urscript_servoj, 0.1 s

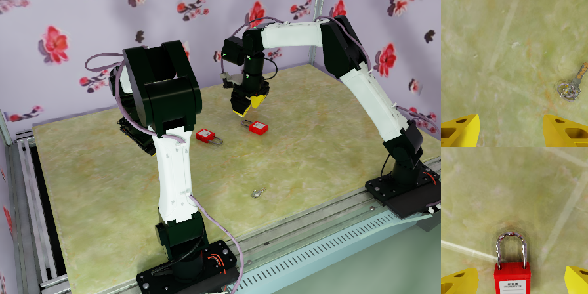R joints 27 137 122 -70 2 2, 442 -99 59, 9 2 -100, 40 -92 2, 65. L joints -3 93 63 -39 9 66, 358 265 95, 34 -17 -93, -89 -37 -25, 47. Camera -492 481 693, 72 -37 -58, -46 -89 0
servoj([0.4723, 2.3947, 2.1369, -1.2188, 0.0264, 0.0280]) # right
rq_move(79) # right
servoj([-0.0532, 1.6196, 1.0977, -0.6873, 0.1636, 1.1523]) # left
rq_move(127) # left

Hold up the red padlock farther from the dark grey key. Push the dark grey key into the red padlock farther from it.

servoj([0.4771, 2.4148, 2.1616, -1.3257, 0.0003, 0.0093]) # right
rq_move(81) # right
servoj([-0.1183, 1.7238, 1.2055, -0.8847, 0.0924, 1.3120]) # left
